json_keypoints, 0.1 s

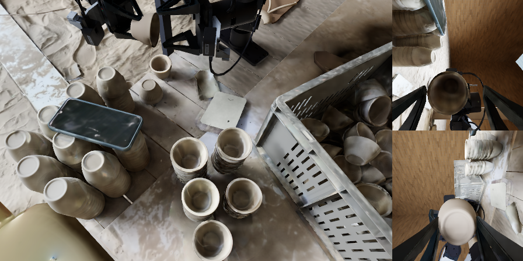R 310 160 199, -9 100 -3, -1 -4 -100, 54. L 277 218 211, 92 -39 -2, 1 -3 100, 83. Camera 513 572 574, -30 -33 -89, -75 67 0
{"right": {"points": [320.2, 40.4, 203.3, 309.9, 161.2, 236.0, 309.2, 158.6, 162.1]}, "left": {"points": [166.3, 265.0, 214.2, 277.5, 216.8, 263.0, 276.1, 219.4, 159.8]}}

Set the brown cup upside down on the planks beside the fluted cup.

{"right": {"points": [333.8, 47.2, 221.1, 313.8, 169.3, 239.0, 323.4, 160.9, 170.3]}, "left": {"points": [168.3, 300.4, 231.8, 275.2, 233.3, 266.1, 268.6, 251.2, 163.7]}}
